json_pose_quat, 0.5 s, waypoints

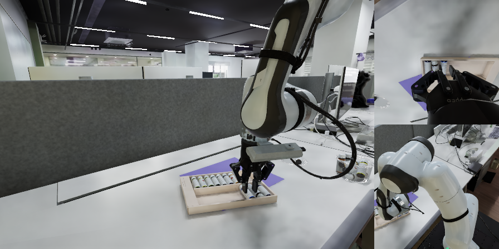R 465 51 50, 6 -2 -100, 43 90 1, 29. Camera 146 504 383, 80 -55 -23, -57 -82 -3
{"arm": {"position": [0.465, 0.051, 0.050], "rotation": [0.030, 0.222, 0.975, -0.001], "gripper": 0.029}}

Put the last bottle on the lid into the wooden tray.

{"arm": {"position": [0.475, -0.068, 0.078], "rotation": [0.018, 0.315, 0.949, -0.005], "gripper": 0.030}}
